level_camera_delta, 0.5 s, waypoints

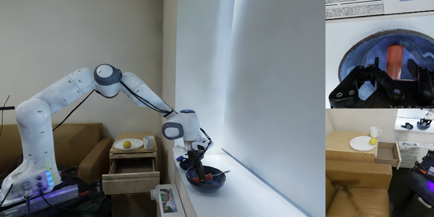R 188 441 728, 22 97 0, 2 0 100, 62. Camera 713, 0 13 99, 100 -1 0

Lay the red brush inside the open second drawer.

R506498499500500497499
